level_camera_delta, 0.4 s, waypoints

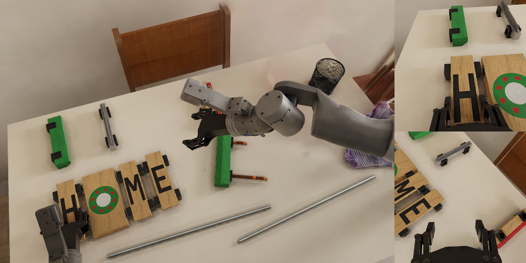R -13 634 399, -65 69 31, 29 -15 94, 66. L -324 776 228, -32 50 81, 93 0 36, 46. Camera 811, 0 85 53, 100 0 0

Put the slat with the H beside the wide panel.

R500500500500500500499 L501505500500501500454
